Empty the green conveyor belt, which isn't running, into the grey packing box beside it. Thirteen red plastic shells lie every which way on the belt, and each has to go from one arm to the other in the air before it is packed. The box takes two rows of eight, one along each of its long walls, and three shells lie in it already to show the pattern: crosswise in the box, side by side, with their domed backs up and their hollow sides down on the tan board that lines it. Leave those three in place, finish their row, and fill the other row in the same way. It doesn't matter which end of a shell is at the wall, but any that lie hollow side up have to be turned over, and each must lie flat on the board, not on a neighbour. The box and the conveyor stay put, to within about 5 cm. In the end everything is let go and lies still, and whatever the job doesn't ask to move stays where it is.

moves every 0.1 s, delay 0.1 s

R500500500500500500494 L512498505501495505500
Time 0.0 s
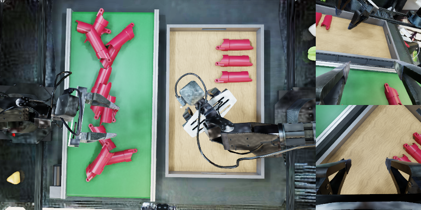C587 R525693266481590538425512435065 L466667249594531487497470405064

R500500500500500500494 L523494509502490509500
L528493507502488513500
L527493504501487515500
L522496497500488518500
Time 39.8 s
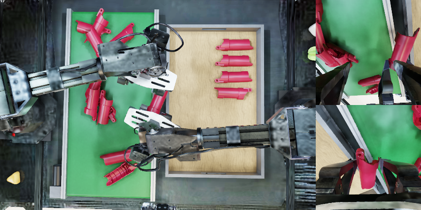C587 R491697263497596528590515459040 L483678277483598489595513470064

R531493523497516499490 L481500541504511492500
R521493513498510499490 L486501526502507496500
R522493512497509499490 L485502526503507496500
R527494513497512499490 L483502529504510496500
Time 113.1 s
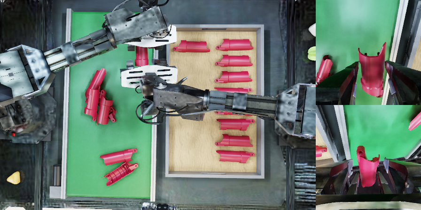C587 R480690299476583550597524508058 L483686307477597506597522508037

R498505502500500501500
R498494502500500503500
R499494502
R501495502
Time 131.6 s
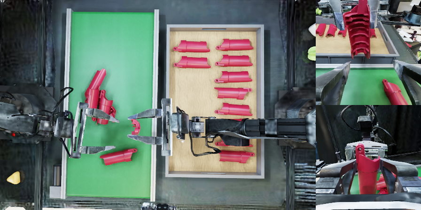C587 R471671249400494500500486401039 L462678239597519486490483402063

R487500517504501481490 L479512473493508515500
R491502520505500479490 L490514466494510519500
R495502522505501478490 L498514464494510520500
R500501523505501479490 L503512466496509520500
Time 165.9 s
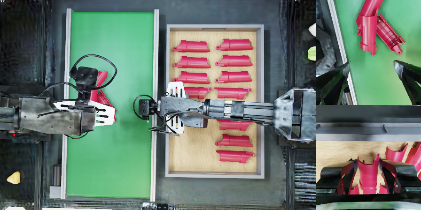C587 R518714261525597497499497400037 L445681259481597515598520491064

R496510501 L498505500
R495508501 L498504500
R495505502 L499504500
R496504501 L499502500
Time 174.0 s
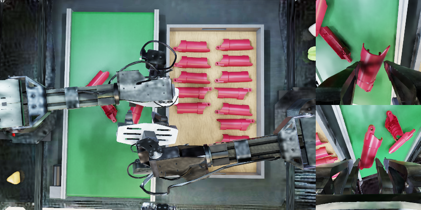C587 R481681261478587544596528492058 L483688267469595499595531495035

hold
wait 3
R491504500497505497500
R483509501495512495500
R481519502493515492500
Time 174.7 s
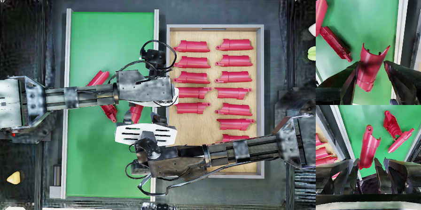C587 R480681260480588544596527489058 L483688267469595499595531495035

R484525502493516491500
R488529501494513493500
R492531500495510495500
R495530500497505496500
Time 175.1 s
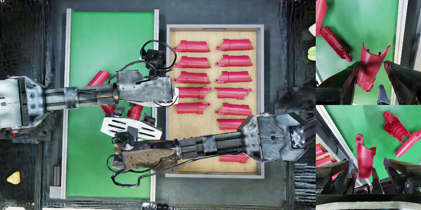C587 R476688261496592540594517471058 L483688267469595499595531495035

R499528500499503497500
R500517501
R500506500500500500500
R500504500
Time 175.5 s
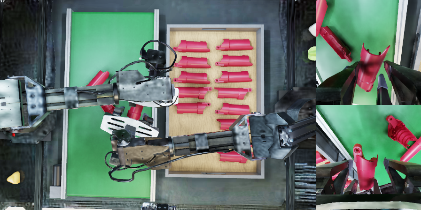C587 R475694261499592538594515469058 L483688267469595499595531495035

R500504500
hold
R501503499
R501502501
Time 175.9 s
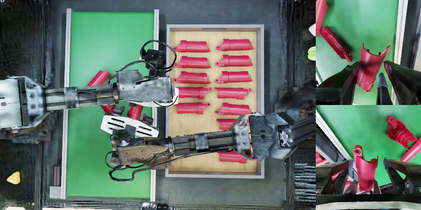C587 R475695261498592538594514469058 L483688267469595499595531495035

hold
R500499500500501500460
R500500500499501500460
R500501500500501500460
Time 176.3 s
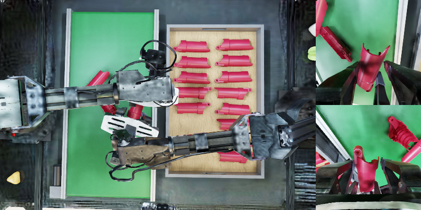C587 R476695261499592538594514469043 L483688267469595499595531495035

R499500500500500500460
R499500500500501500460
R499500500500500500460
L500501500500499500531
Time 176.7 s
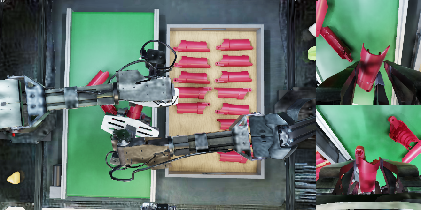C587 R476695261499592538594514469040 L483688267469595499595531495035

L500501499500499500531
R494505492499501502490 L505488504500500500526
R490511483498501502490 L508477509500501500507
R501510486497508502490 L497472515498505497500
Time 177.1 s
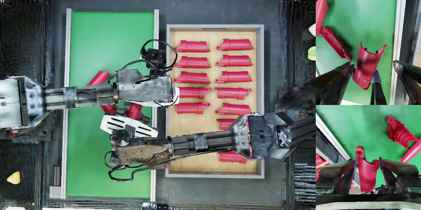C587 R475696261498593538593515467040 L484685267470596499595529495064

R514505491495514501490 L482476518496509495500
R516502494495511500490 L481483515496507495500
R518496496494512501490 L476489512496508493500
R522495497494516502490 L470495510496511491500
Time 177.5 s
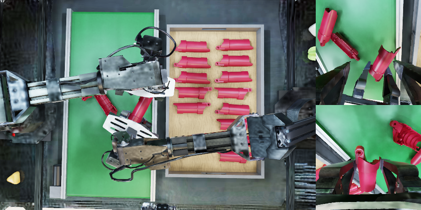C587 R478699258502594533587515453040 L480677273476597498596523486064

R527496497493520501490 L465498509496513489500
R528495496493520501490 L463501510497513489500
R529496495493520501490 L463505508498513490500
R530497495494520501490 L463508506499512491500
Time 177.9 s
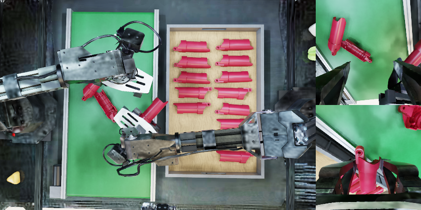C587 R487699256507597525572512432040 L469674276489599496595509470064

R531498494494520500490 L465511504499511492500
R531498494494520499490 L467512502500511492500
R532499494494521498490 L469514501500511492500
R532499494495521498490 L472515501501510492500
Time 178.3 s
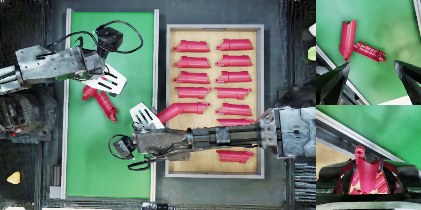C587 R497699254512598516551508415040 L457675277501600497590497457064

R533500494495520498490 L475516501501509493500
R533500493495520498490 L477517501502508494500
R533500493495520497490 L478517500502507495500
R534502493496520497490 L479517499502507496500
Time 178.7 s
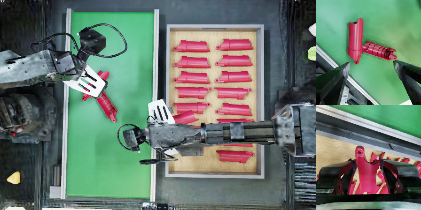C587 R508699251516598507527502404040 L448677277512599499584489447064

R532506493496519497490 L481517498501506497500
R529510493497517497490 L485516498501506498500
R522522495498511496490 L488516499500504500500
R515529497499506497490 L492513499500503500500
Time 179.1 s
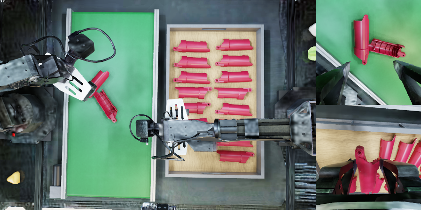C587 R517701248520598499504498400040 L442680277518598501580486441064

R511531497499503497490 L494512499
R509526498499502497490 L495511499
R507525499499501496490 L496510499499502502500
R506523500499500497490 L496510498499502502500
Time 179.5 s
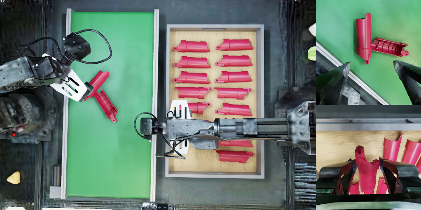C587 R519708247520598498499498400040 L440681277520598502578485440064

R505522500499500497490 L497510499
R506520499500500497490 L497510499499502502500
R506517499500499497490 L497510499
R505516499500499497490 L497510499
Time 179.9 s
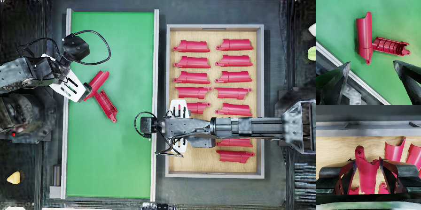C587 R519712248520598497498497400040 L440682277521598502578485439064

R505516499500499497490 L497509499499501502500
R504516499500499497490 L497509499
R504514499500499497490 L497510499
R505511499 L498509499
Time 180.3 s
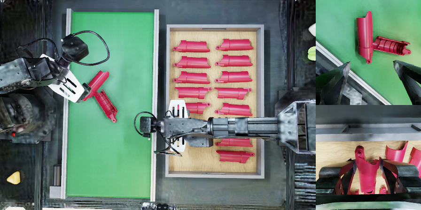C587 R518715248520598497498498400040 L439682276521598502577485438064

R505508499 L499509499
R505506499 L498509499
R504506499 L499509499
R504506498 L499507500
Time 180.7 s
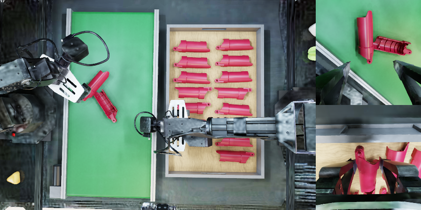C587 R518716248521598497498498400040 L439683276521598502577485438064

R504505499 L499505500
R504504499 L500502500
R503503499 L500501500
R502502499
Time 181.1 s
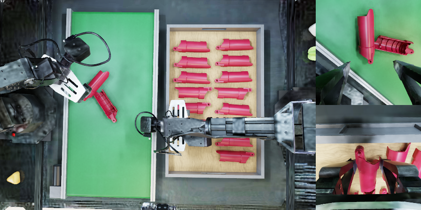C587 R519717248522597497498498400040 L439684276519598501577486438064

R501501499
hold
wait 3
R500499500500500500514 L509507508500501502492
R500499499500500500507 L519515516500501504492
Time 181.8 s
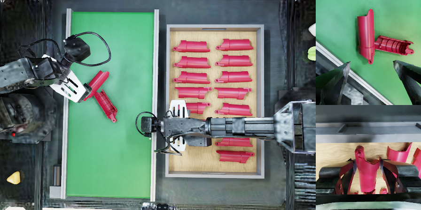C587 R519717248523597497498497400040 L439685277519598501577486438063

R500499500500500500505 L523515519500500504495
R500498500 L523518520500499504500
R499497500 L522523519500500504500
R499497500 L521527519499500504500
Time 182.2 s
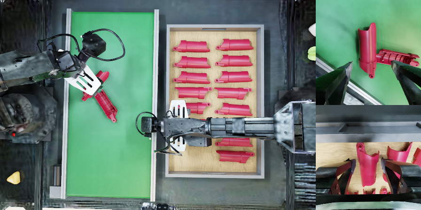C587 R520717248523597497498497400047 L445693281511599499578491438057

R495482500500500503500 L514529512499500503500
R491468500500500504500 L506531506499500502500
R489468500500500505500 L503522502
R490463498499496505512 L500516500
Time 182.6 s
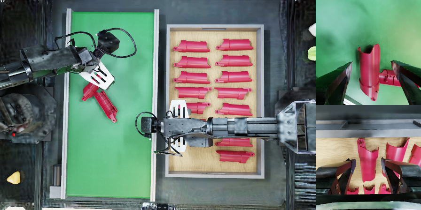C587 R519713247523597497498497400047 L449704285507600498578493437057

R491459496498491505512 L500512499
R491458495498491505508 L501509498
R488463495498487507500 L501508499
R486469495498483508500 L500507499
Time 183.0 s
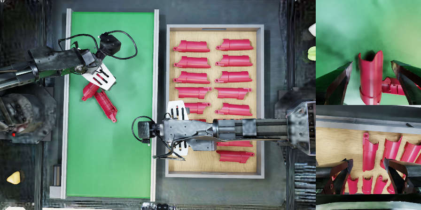C587 R518702247520598497508495400058 L449708285507600498578493438057

R485474494498480508500 L501502499
R484478495498480509500 L501498500501500499500
R483481495498480508500 L501498500
R482480495498480509500 L501498500
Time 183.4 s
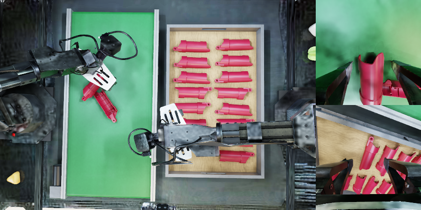C587 R514697246515599498532493406058 L449709285507600498578493438057

R483481495498480509500 L501498500501500499460
R484481494498480509500 L501499499501499499460
R484479494499480509500 L500499498500499499460
R484479494499481509500 L500498499500500499468
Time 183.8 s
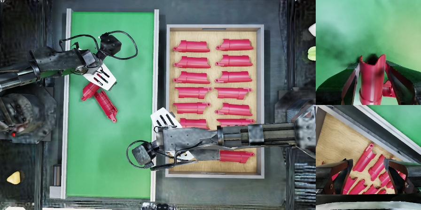C587 R509694245509600498556494417058 L449710285508600498578493438033

R484480494499481509500 L500498499500500500468
R484479494499481509500 L500498499500500500468
R485478495500482509500 L505483501501500498490
R485478494500483508500 L509470503502500497490
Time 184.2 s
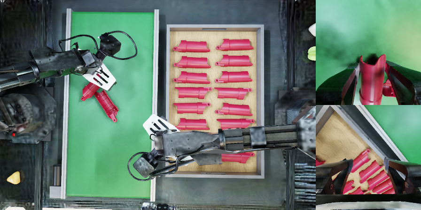C587 R504690243503600499574497433058 L449709285507600498578493438033

R489482495500488507500 L510472504502500497490
R489482495500488507500 L513472497498495501490
R488481496500486507500 L516472489493490505490
R487478495501483508500 L521476483490487507490
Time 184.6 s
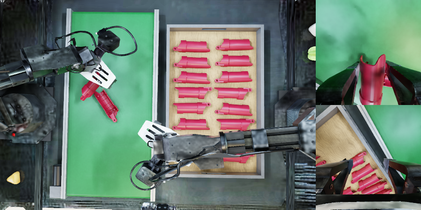C587 R501687242498600499585501448058 L451700285507600498581493442033

R487478495501483509500 L524484481489485508490
R487478494501483509500 L525489479489484510490
R487477493501483509500 L525491479489484511490
R488478494501483508500 L525492477490485511490
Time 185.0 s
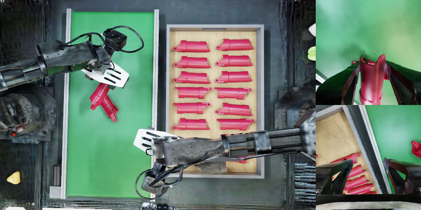C587 R497683240492600499595507468058 L458695279497599486592497460033

R488477494501483509500 L524492477491485512490
R488477494501484509500 L523491476492486513490
R488476493501484509500 L522491476492486514490
R489478494502484508500 L522491475492487514490
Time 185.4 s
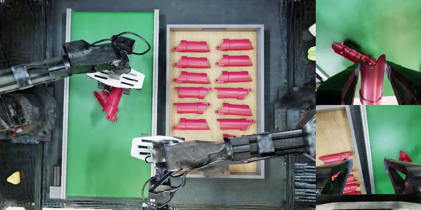C587 R493679239486599499599513489058 L465694272486596474598509480033

R490480494502485507500 L521491475493487515490
R491482496502485507500 L519491474494487516490
R491484497502486506500 L517491473495488517490
R491483497502486507500 L514492474495489518490
